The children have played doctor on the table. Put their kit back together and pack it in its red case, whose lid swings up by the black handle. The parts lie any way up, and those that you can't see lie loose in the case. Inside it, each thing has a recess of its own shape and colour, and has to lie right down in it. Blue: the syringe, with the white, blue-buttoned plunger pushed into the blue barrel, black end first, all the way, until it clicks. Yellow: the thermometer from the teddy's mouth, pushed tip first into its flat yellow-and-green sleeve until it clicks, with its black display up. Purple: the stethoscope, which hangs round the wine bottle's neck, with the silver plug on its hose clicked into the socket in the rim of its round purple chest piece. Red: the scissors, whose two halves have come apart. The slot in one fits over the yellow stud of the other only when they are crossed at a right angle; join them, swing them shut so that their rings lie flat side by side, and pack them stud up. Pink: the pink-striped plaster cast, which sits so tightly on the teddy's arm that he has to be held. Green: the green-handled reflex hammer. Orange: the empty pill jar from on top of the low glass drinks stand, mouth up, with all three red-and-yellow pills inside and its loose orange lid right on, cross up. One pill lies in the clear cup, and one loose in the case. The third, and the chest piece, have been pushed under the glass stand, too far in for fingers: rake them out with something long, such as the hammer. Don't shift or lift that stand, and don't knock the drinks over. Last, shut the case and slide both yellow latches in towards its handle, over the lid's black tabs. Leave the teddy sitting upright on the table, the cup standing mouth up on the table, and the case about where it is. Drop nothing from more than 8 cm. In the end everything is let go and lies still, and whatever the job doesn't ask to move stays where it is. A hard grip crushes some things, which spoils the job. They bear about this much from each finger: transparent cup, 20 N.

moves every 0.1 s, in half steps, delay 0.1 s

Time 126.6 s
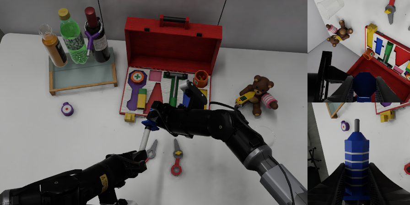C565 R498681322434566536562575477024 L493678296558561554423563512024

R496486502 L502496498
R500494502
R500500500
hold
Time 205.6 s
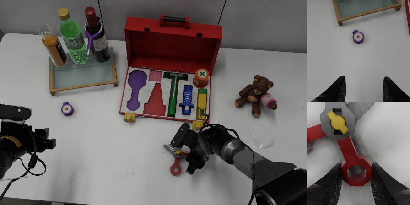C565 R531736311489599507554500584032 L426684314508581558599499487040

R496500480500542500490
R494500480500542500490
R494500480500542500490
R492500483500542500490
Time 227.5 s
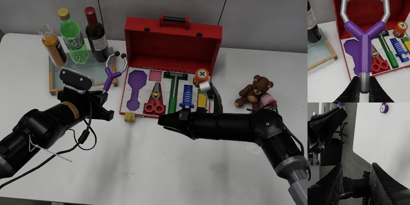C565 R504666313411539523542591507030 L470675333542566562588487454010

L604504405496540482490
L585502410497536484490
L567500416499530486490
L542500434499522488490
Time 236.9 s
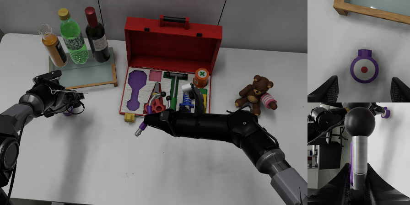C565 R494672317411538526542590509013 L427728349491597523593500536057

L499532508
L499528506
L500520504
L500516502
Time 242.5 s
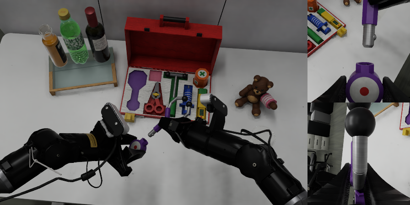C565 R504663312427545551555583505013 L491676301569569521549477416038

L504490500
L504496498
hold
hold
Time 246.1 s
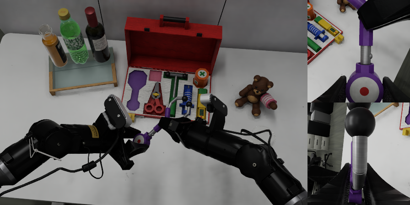C565 R504663312427545551555583505013 L493672304571568519545476414038

hold
L502498502
L502498502
L504498504
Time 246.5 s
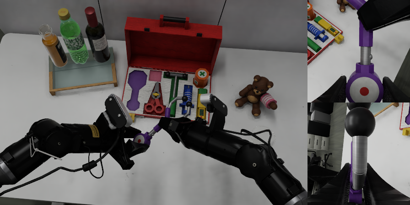C565 R504663312427545551555583505013 L494672304571568518545477414038

L504496504
L505494506
L506494505
L505494506
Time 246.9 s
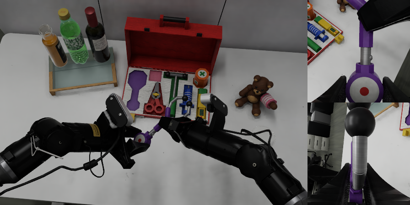C565 R504663312427545552555583505013 L494671304570569518545476414038

L504496504
L502496502
L502496502
L502496502
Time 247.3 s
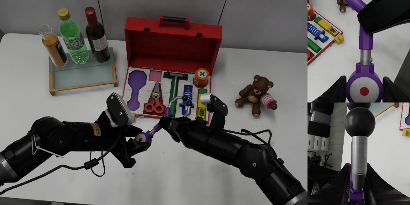C565 R504663312427545552555583505013 L494671304570569518545476414038

L502496502
hold
hold
hold
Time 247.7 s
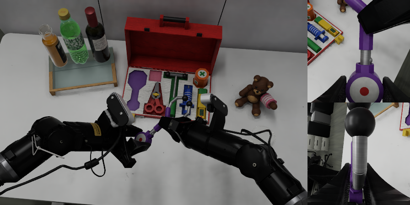C565 R504663312427545552555583505013 L494671304570569518545476414038

L506494505
L511490509
L513490511
L513490511
L511490511
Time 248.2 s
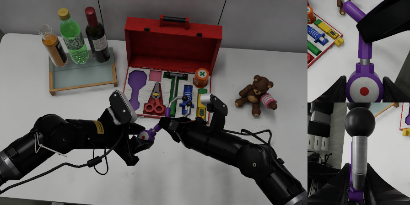C565 R504663312427545551555583505013 L496670305571568518545476414038

L511492509
L507494507
L505494506
L502494504
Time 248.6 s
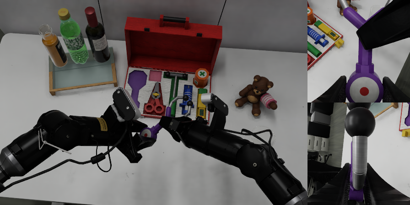C565 R504663312427545552555583505013 L497669306570569518545477414038

R498502496 L502496504
L502496504
L502494504
L502496504
L502496504
L502496504
L502496504
L502496502
hold
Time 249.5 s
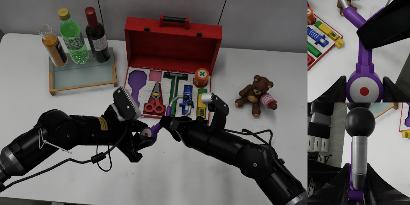C565 R505663312427544552555583506013 L497669307570569518545477414038

hold
R498502498498498500514
R498502498498500500511
R498500498498500500508
R507498511 L497508494
R509494515502506502500 L495512492496504504490
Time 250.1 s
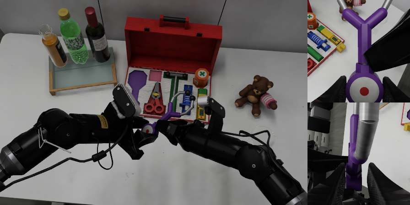C565 R503664310426546549555583506024 L498667308571567521546477414038

R509494515502506502500 L495512492496504504490
R507496513 L495510492
R505496512 L495508492
R512492503 L495508494
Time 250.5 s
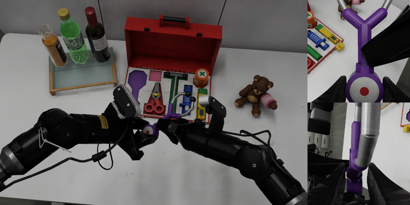C565 R503664311426545550555583505024 L498668307571568519546476414038

R520490496 L498506498
R531482483 L498504498
R535476469
R526484472 L500520520495492506490
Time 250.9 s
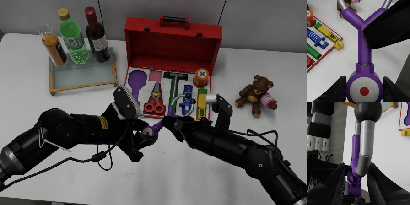C565 R507661311427544552554584505024 L498668307571568518545476414038

R512496481 L499536540489484511490
R505504488 L498560568482472520490
R503506490 L496570591478462524490
R501504492 L493578599478458526490
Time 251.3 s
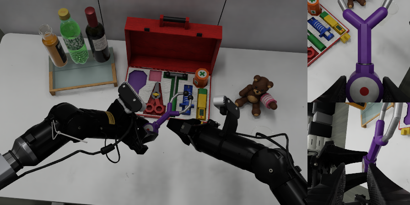C565 R509659309426544552554584505024 L498676313563575518554474420038

R501504492 L487582600480456528490
R501502494 L480582598484456527490
R502502496 L476582596486456527490
L472582595488454525490
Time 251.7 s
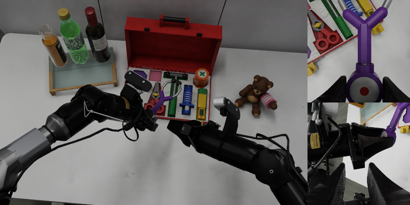C565 R509660308426545551554584505024 L496692328545587521575476439038

L468584593490454525490
L464584591492454525490
L460586590494454525490
L455586586498456524490
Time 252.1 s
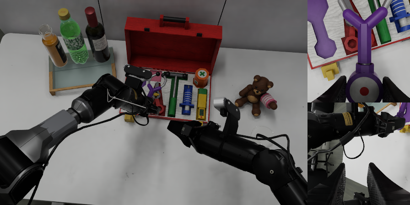C565 R510660308426545551554584505024 L491708342525594523591485461038

L451586585500456524490
L456580572504462520490
L463576563505468514490
L477554540505480508490
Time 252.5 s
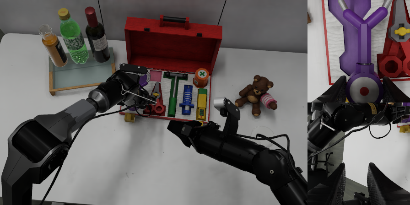C565 R510660308426545551554584505024 L484724353507597524598497483038

L492536529506490501490
L502514520508498499490
L506502518510500497490
L503496516508500497490
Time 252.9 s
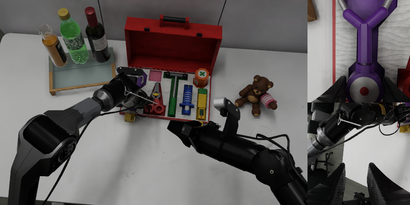C565 R510660308426545551554584505024 L481732355502597524599500489038

L503496512506500499490
L501496510
L501496508
L501494508
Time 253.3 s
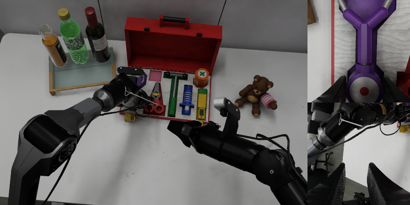C565 R510660308426545551554584505024 L481732356503597525599500489038

L501492510
L503494508
L503494506
L505494506
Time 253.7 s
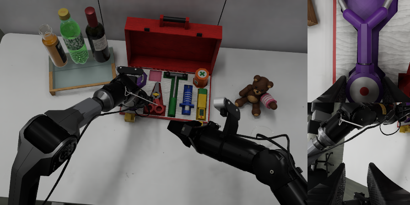C565 R510660308426545551554584505024 L481732356502597526599501489038

L502496504
L502496502
L502496502
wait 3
L504496502502502498490
L504496502502506498490
L504496500
hold
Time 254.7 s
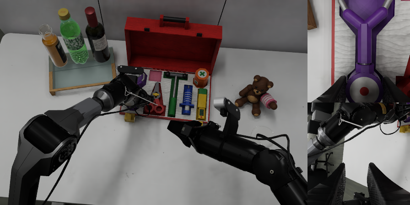C565 R510660308426545551554584505024 L481732357503596527599500488038

hold
L500500496
L500502496
L498502496
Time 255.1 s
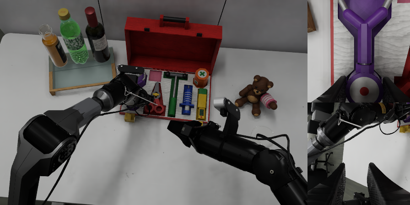C565 R510660308426545551554584505024 L482731358504596528599500487038

L498502496
L498502496
hold
hold
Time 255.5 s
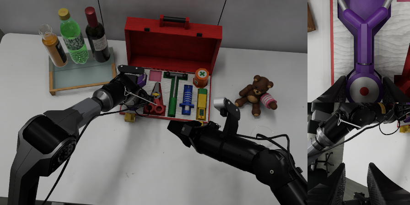C565 R510660308426545551554584505024 L482731357504596527599500486038

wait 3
L500504500
L500508500500498500490
L500506500
L498506498
L498508498
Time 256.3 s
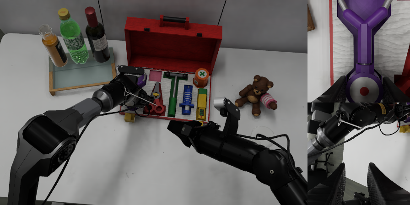C565 R510660308426545551554584505024 L482731357504596527599500486038

L500512498
L500512500
L500514500
L498514500
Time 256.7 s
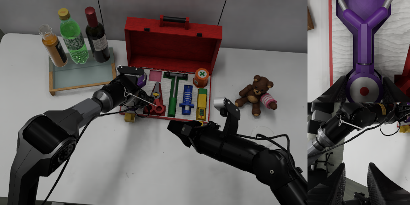C565 R510660308426545551554584505024 L482732357505596528599499486038

L498514498
L498512498
L498512498
L498512500500498502515
L498512498500498502515
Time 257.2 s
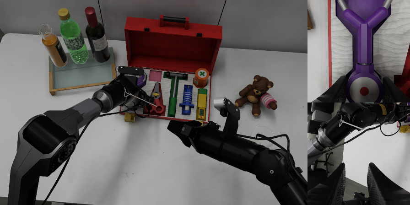C565 R510660308426545551554584505024 L482732357505596528599499487038

L498510498500498502513
L498508498
L500506496
L500504498
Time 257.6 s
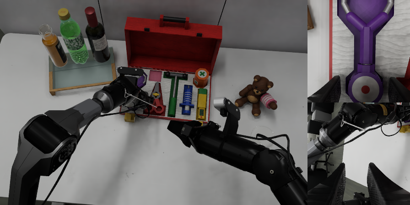C565 R510660308426545551554584505024 L482733357504596528599499488051

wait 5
L500492498
L500484496498500500500
L498478496
L498470496
L500452500
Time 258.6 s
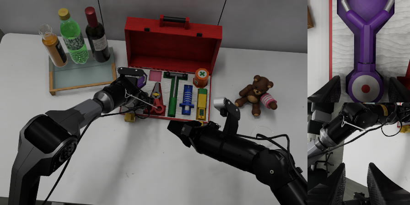C565 R510660308426545551554584505024 L481733357503596528599500488051

L502438502
R523508508507502487507 L504448502
R546516516514502477507 L504464502
R575536532517504464514 L504478500
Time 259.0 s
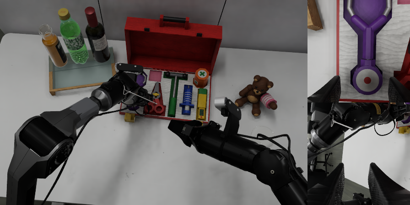C565 R511660309428546552557582506028 L481727357503596527599501488051

R590552542518504454511 L504484502
R597564550514504451514 L504484502
R595570554510504451509 L504484502
R594578560504504451513 L504486502
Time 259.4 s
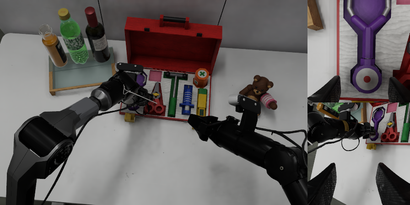C565 R526667316442555560574566512046 L481727357503596527599500488051

R592580562500502454509 L502490502
R592576566496502456512 L500494502
R592570568496502458508 L500498500
R593562574497500460511
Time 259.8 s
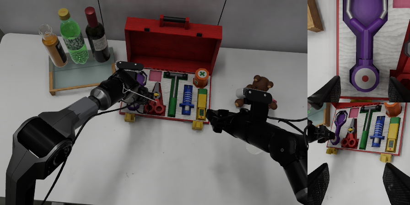C565 R541680325458569560588545510061 L481725357504596528599500488051

R593556576497500462507
R595554580497498466506
R595552580497498466500
R595550582497496468500
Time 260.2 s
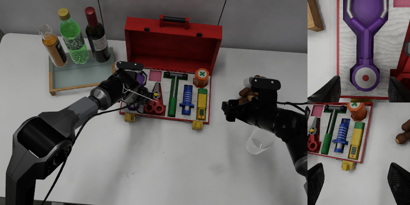C565 R556691336473578556596527509071 L481725357503596527599500488051

R595548582495496470500
R597548582496494472500
R597548580496494472500
R586544569496494476500
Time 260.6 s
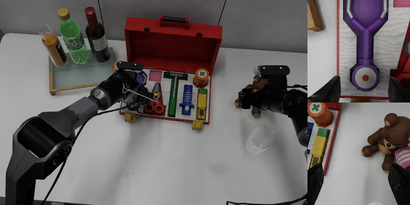C565 R571699349484583554599512511072 L481725357503596527599500488051

R575538558496496480500
R556528543497496486500
R541522533497498490500
R524512520497498494500
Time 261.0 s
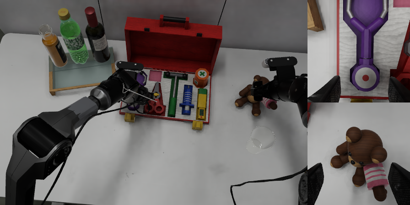C565 R583705357491585552599502513072 L481725357503596527599500488051

R511508511
R505504508
R503502506
R503502506
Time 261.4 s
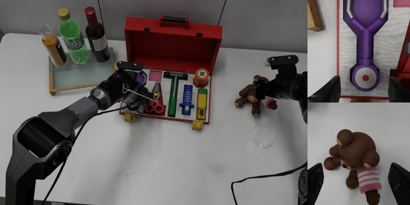C565 R585706358492586551599501514072 L481725357503596527599500488051

R503502506
R502502504
hold
hold
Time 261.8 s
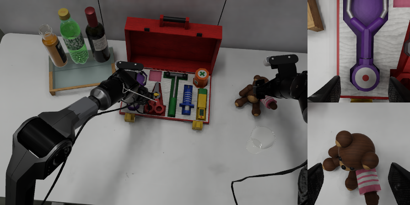C565 R585706359492586551599501514072 L481725357503596527599500488051

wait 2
R497516512
R496528520
R494528523
R496524524500500500500
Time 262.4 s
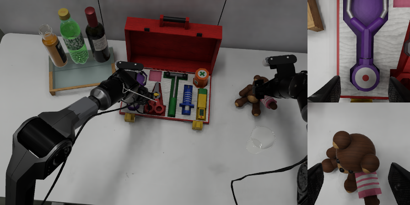C565 R585710360492587549599501514072 L481725357503596527599500488051

R496518522
R494516521
R493510515
R491508515
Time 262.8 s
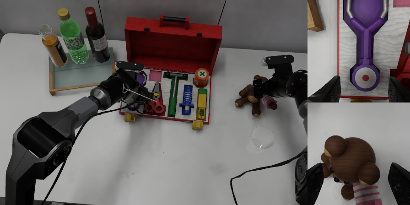C565 R586714362492587548599501514072 L481725357503596527599500488051

R491508515
R491510517
R491506513
R491506513
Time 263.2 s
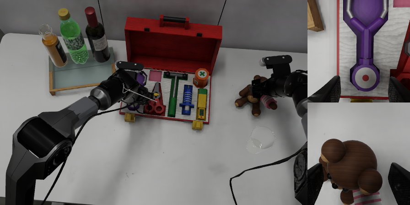C565 R586716364492587548599501514072 L481725357503596527599500488051

R491506513
R491502513
R493500511
R493496509
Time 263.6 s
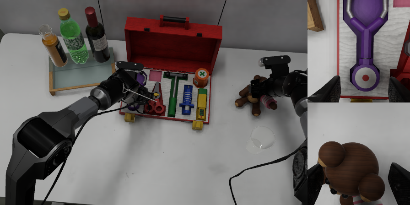C565 R585717365493587548599501514072 L481725357503596527599500488051

R493496507
R493496507
R493496507
R493496507504500502460
R496498504502500502460
